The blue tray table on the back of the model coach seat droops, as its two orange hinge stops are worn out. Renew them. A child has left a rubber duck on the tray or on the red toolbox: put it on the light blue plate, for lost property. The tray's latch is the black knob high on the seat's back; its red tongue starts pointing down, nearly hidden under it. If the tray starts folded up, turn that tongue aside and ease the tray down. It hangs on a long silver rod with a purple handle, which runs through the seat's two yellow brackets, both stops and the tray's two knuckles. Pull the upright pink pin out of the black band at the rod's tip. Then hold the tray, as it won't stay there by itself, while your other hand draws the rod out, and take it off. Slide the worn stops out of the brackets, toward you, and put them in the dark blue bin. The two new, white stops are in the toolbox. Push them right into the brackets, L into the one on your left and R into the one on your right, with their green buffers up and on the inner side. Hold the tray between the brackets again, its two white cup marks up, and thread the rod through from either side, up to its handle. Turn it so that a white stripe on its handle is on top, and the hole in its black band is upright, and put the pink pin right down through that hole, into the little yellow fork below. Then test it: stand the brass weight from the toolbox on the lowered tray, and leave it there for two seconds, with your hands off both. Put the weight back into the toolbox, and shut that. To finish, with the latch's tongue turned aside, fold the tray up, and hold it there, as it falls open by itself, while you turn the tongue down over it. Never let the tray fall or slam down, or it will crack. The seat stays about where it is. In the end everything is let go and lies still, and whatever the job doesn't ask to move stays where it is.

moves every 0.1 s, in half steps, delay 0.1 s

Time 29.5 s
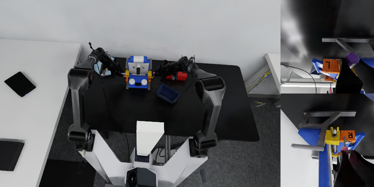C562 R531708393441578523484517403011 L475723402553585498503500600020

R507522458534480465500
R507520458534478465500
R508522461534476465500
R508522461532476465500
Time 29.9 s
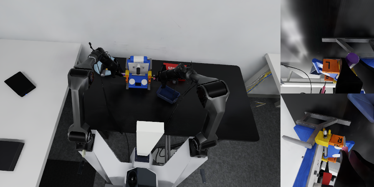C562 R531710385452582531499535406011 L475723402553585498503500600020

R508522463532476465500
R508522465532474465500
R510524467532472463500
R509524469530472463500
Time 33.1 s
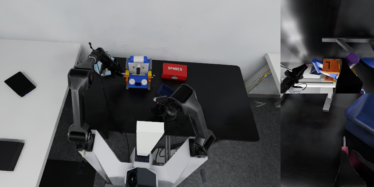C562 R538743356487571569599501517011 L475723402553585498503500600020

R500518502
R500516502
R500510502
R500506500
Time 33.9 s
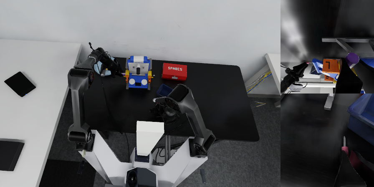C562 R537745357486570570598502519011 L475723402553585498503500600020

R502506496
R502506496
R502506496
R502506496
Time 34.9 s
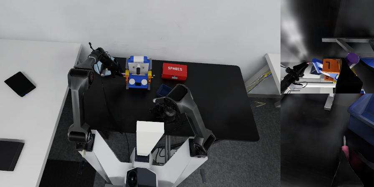C562 R537746356486570570598501519018 L475723402553585498503500600020

R498494502
R498492504
R498492504
R499466494502504504506
R498440486499506506506
R495440491494516515505
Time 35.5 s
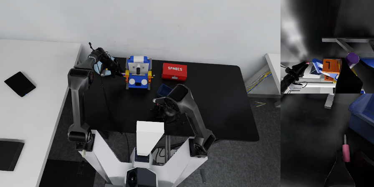C562 R537744356485570570598502519027 L475723402553585498503500600020

R494452499489524525500
R489470509485528531500
R485476512484530534500
R482480518484530536500
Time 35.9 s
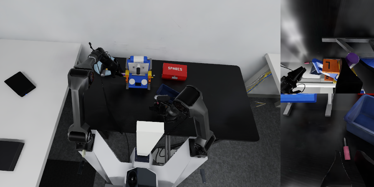C562 R535737355484572567599515507030 L475723402553585498503500600020

R478478522486532537500
R477478524484532536500
R475476525484530536500
R475476525484530536500
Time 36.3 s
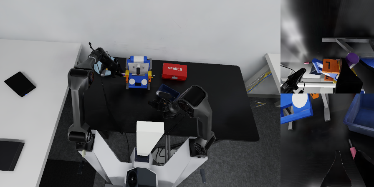C562 R532734357481575563593534487030 L475723402553585498503500600020

R475476525484530534500
R473476525482530534500
R473476525482530534500
R473476525480530534505
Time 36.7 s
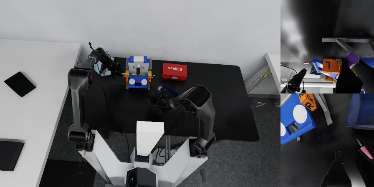C562 R528732361478578559581548467030 L475723402553585498503500600020

R473474525480530534505
R473474525480530532500
R473474525480530532500
R473472525479530530500
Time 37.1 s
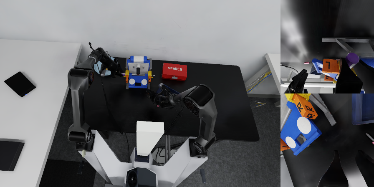C562 R524729364474580554564556448034 L475723402553585498503500600020

R473472525477530530500
R473472525477530530500
R473474525475532529500
R473472527475534529500
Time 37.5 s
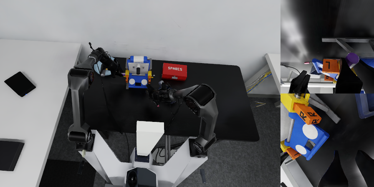C562 R519726367470583548545556431034 L475723402553585498503500600020

R471474527475534527500
R471476527473534525500
R473478525469534523500
R475482523470532519505
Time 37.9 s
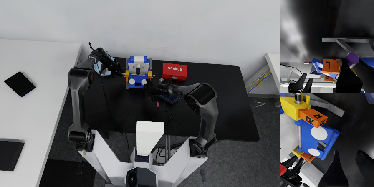C562 R514721372464583542522551417034 L475723402553585498503500600020

R479486522472528515505
R484492516478522514500
R486502515485514508500
R489508513489510505500
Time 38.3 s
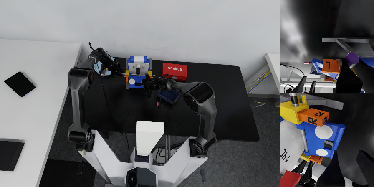C562 R511719375463586536505540409038 L475723402553585498503500600020

R489510513491510505500
R489510513493510505500
R488510515493508505500
R486510515493508505500
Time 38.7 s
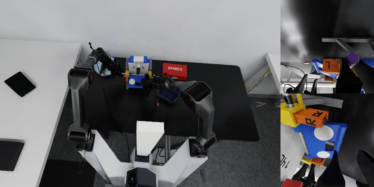C562 R509720376463586534500537407038 L475723402553585498503500600020

R491506511494506503500
R495502506496504504500
hold
R500500504
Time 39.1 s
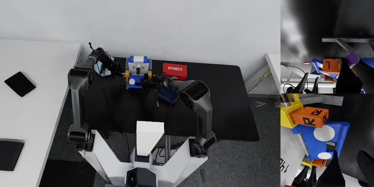C562 R507721377462587533497534406038 L475723402553585498503500600020

R502500504
R502500504
hold
hold
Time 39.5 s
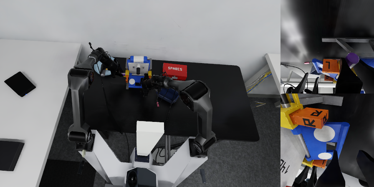C562 R507721378462587533496534406038 L475723402553585498503500600020

hold
hold
hold
R491510509500498498489 L500500500510500501490
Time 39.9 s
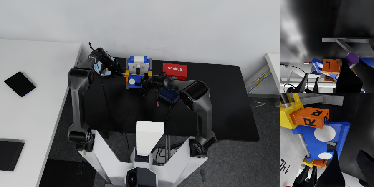C562 R507721378462587532496534406038 L475723402553585498503500600020

R484520514502498498489 L500502502518498500490
R482522516502498498493 L500502500522500500490
R485520512 L500502502518500500490
R487514513 L500502502518500500490
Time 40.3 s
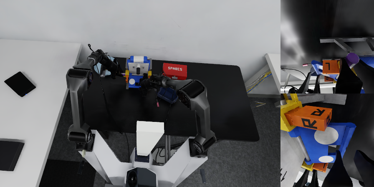C562 R506725380462587532497533406028 L475723402553585506503492600020

R487512511 L500502502518500500490
R489512509 L500502502520500500490
R489512509 L500502502518500500490
R489510509 L500502502516500500490
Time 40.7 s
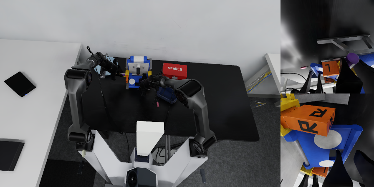C562 R505727381463587531497533406028 L475723402553584514503482598020

R489504507 L500502502526500499490
R491500505 L500502502534500500490
R492498503 L500502502540500500490
R492496501 L500502502542500501490
